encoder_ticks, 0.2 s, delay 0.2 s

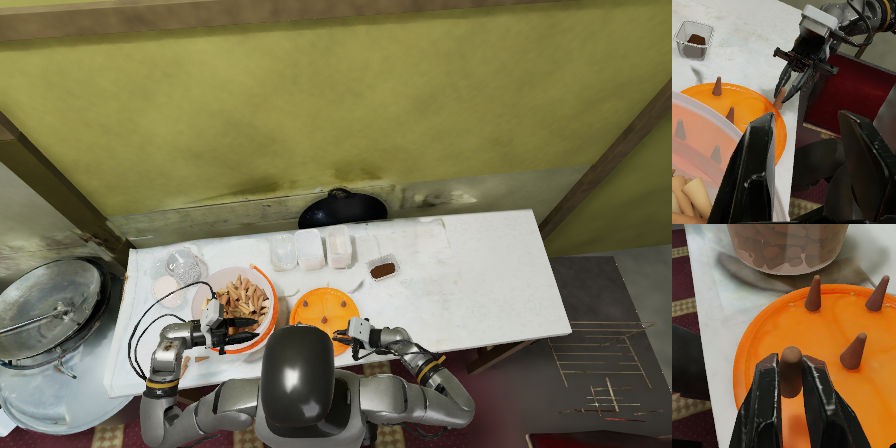R joints 2 -58 27 -25 29 2 42, 177 -53 94, 18 87 -45, 98 -21 -2, 10. L joints 17 61 42 -31 -63 50 -78, 161 140 234, 17 -96 -23, -91 -24 33, 30. Camera -88 -49 1114, 52 -1 -86, -1 -100 0
2070,1390,2359,1765,2382,2075,2521,10,2238,2742,2525,1694,1335,2613,1166,30

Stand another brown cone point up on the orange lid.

2061,1446,2404,1846,2325,2023,2524,7,2238,2742,2525,1694,1335,2613,1166,31
